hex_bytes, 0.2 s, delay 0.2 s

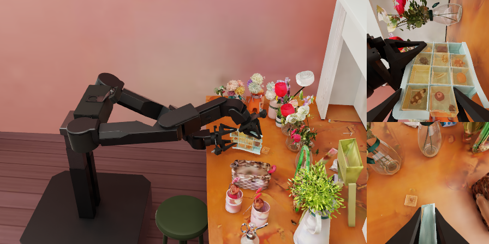R 334 1079 1469, 65 74 -19, -37 9 -92, 17. L 231 1103 1499, 99 -11 5, 11 99 3, 68. Base. Camera 1204, 0 56 83, 100 0 0

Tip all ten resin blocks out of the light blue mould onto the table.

84284A8328B07D68EAF8983C7F8844862836936B9D800800800
